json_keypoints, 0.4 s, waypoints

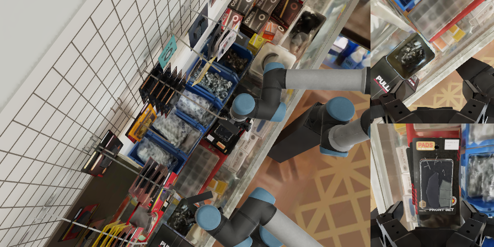R 368 -12 213, -1 -1 -100, 99 -11 -1, 85. L 282 402 321, 0 0 -100, -66 -75 0, 85. Camera 353 417 1774, 12 -19 -97, -85 -53 0
{"right": {"points": [368.8, -11.5, 332.8, 315.9, -6.1, 213.1, 420.1, -18.1, 212.5]}, "left": {"points": [281.8, 401.4, 440.9, 247.4, 362.2, 320.7, 316.5, 441.2, 321.0]}}

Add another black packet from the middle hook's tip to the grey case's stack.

{"done": true}
